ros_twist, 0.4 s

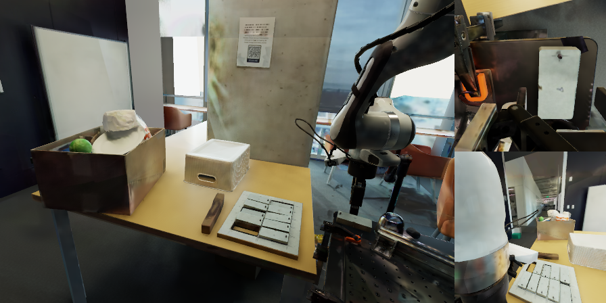R 292 -229 177, -4 1 -100, -1 -100 -1, 75. Camera 352 525 559, 46 -83 -32, -86 -50 5

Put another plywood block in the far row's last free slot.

twist: {linear: {x: -0.002, y: 0.001, z: -0.045}, angular: {x: 0.00, y: 0.00, z: 0.00}}
gripper: {position: 0.075}
